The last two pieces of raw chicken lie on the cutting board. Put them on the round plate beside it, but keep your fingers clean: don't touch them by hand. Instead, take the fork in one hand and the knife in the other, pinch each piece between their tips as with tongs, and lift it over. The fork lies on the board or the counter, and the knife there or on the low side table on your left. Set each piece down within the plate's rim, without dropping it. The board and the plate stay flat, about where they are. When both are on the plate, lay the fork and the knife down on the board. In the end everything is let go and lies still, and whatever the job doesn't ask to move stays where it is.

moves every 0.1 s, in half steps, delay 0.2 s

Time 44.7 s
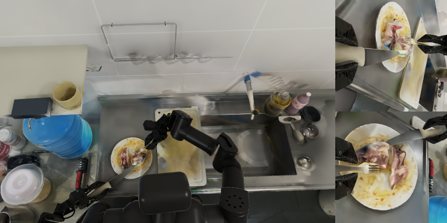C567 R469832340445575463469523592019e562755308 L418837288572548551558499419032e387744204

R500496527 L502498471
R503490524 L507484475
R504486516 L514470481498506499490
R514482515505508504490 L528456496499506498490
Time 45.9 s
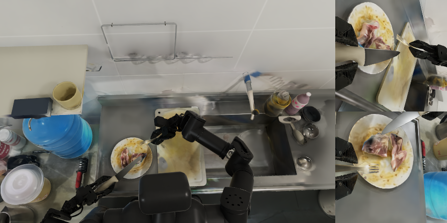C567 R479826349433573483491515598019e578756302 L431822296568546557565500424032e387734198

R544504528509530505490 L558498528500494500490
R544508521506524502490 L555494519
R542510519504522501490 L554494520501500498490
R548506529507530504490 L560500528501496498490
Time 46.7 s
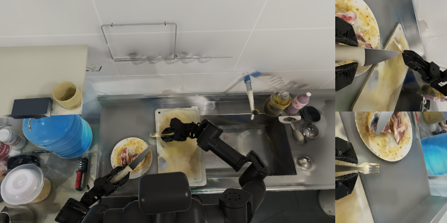C567 R493827357428568512523507597019e593760287 L448821308563545564571500430032e390742199

R542512515504522501490 L554496522501498498490
R548508527508530502490 L560502530500496500490
R540510518506522502490 L554496522
R541512516506522502490 L553498526502498499490
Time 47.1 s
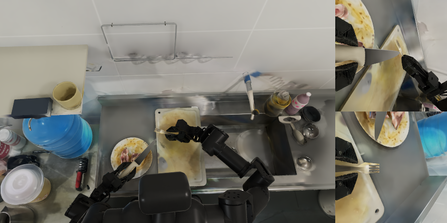C567 R500827361430565528540504592019e597761280 L457821315559544567575499434032e394748200

R550508528509530505490 L559504532500494500490
R542512519506522502490 L554498522
R543516515504524501490 L553498526503498497490
R550508529509530505490 L559508534502494501490e547550516
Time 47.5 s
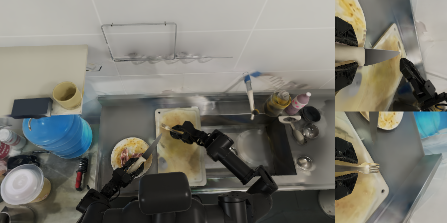C567 R507828365433561542554501584019e600763273 L466821321556544570578499438032e399756203

R539510518506522502490 L550506521
R542516515504524501490 L549502525501498498490
R548510527507530504490 L555510533500496500490
R537512517506522502490 L549504523
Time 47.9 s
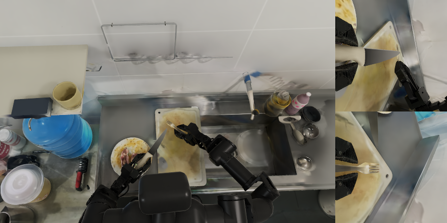C567 R514829369440557555567499574019e600765267 L475822327553543573581499441032e405764206

R540516514506522502490 L549506523502498499490
R549514525507530504490 L555514531502494501490
R545518518504524501490 L552510522
R541518516504522501490 L553508524501498498490
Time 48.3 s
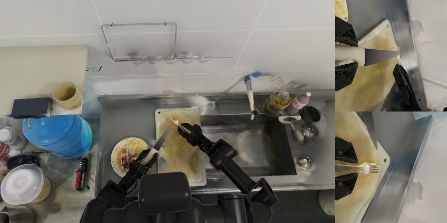C567 R521829373448552568579499561019e599767261 L483824334550543576584500445032e413771211

R551516526508530502490 L555518533500494500490
R543518517506524502490 L551512524
R540522514505522504490 L549516523502498501490
R551522524508528502490 L553528531501496502490
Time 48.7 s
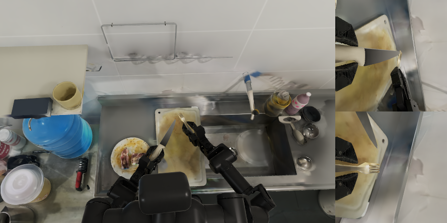C567 R528831377459547578588499547019e596770257 L492826340546542578586499450032e422777216

R543524515504524501490 L552520522
R534526512504518501490 L542524519502498501490e511514539
R535528515504518499490 L535534517e506512543
R532532512502518499490 L540538512500502500490
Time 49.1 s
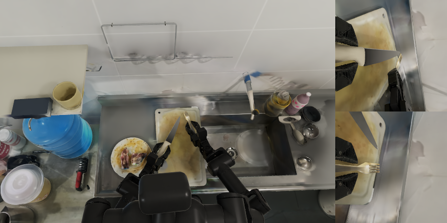C567 R535834381470543585594501533019e591773254 L499831346543542580589499453032e429780222

R524524509502514501490 L530528511
R519522506502508501490 L522524504500500500490e498506527
R517518505 L513524500e486502527
R511516503 L512522495501504502490
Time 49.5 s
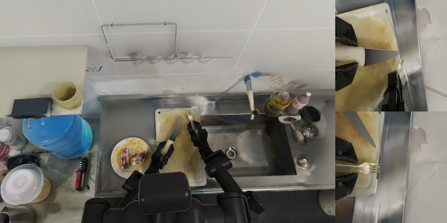C567 R539839383477540589597502525019e587776254 L504837350541541581590499456032e432782228

R509512505 L512518495
R509510505501504496490 L510514495
R509510505 L512512495e486500519
R507506504 L512508495e481500521
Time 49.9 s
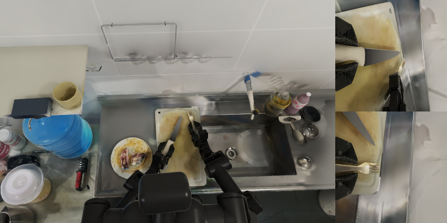C567 R540841383478540589597502524019e585776254 L504840350540541582590499456032e430783232

R508508502 L510510495501506502490
R508508502 L510510495
R508508502 L508512494
R507504504 L509506492
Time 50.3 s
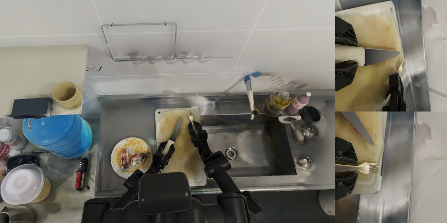C567 R540843383479540589597501522019e584777254 L505842351540541582590499456032e428783235

R505502504 L509508490e491500508
R506502502 L509508490e492500506
R508502502 L509506490
R508502502 L507506490
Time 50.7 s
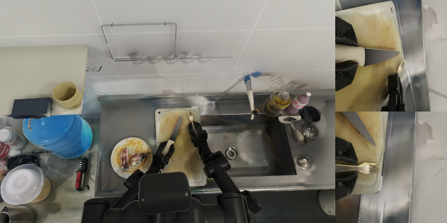C567 R540843383479540589597501522019e584777254 L505842351540541582590499457032e428783236

R506500502 L505508491
R506500502 L504506493
L504506493
L504506493
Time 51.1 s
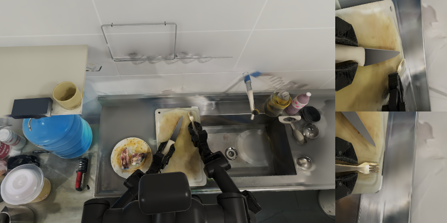C567 R540844383479540589597500522019e584777255 L505842351541540582590500456032e428783236

R502500501500500500525 L504504493500502500533
R502498501500500500525 L504504495500502500533
R500496500500500500522 L501500496499500502529
R500494500500500500510 L498494501502500501513
R498480499 L499476502e479496508
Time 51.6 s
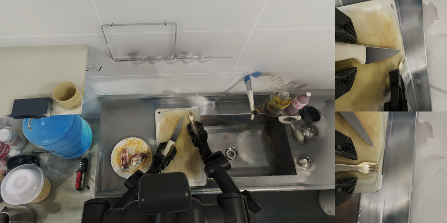C567 R541843384480540589598500522037e584777255 L506843350542541581589499455056e427783236

R499466498 L499460504e474496509
R503436482 L494424505
R506414464 L488400498
R509416455 L481402494
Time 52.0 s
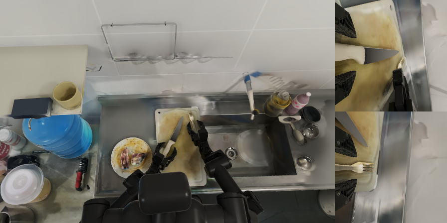C567 R541838384480540589598500522043e587775253 L506839349541542581589500454063e424782236

R509430450 L477416493
R506452460 L482436497
R502464473 L487450500
R500484485 L495470503
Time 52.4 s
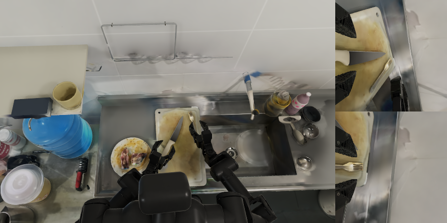C567 R543822376480540590598500522043e596770246 L502823347542541581589500454063e417780233

R500496494 L496484505
R499504496 L499492504
R497502497 L498492506
R497502497 L498492506
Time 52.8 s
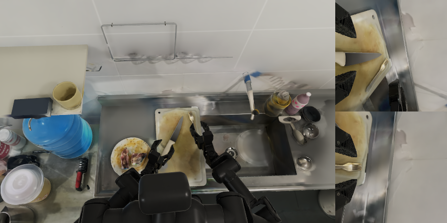C567 R543818374480540590598500522043e599769244 L501819346542541581589500454063e415779233

L498492506
L499494504
L499496502
hold
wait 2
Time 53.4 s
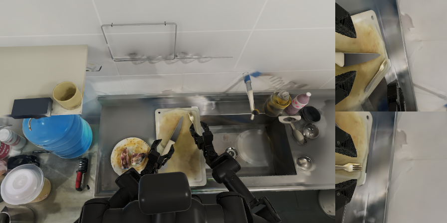C567 R543818374480540589598500522043e599769244 L501819347542541581589500454063e415779233

hold
hold
hold
hold
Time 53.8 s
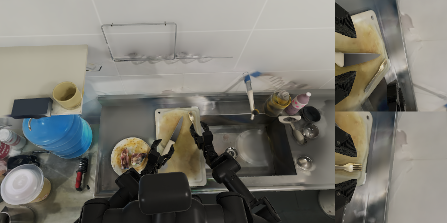C567 R543818374480540589598500522043e599769244 L501819347542540581589500454063e415779233

hold
hold
hold
hold
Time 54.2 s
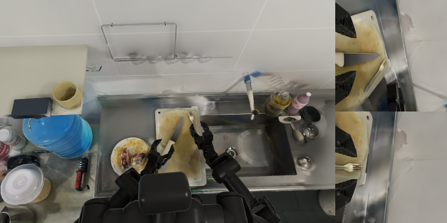C567 R543818374480540589598500522043e599769244 L501819347542540581589500454063e415779233

hold
hold
hold
hold
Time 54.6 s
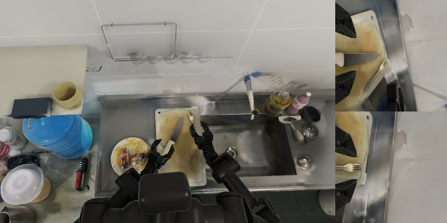C567 R543818374480540589598500522043e599769244 L501819347542540581589500454063e415779233

done
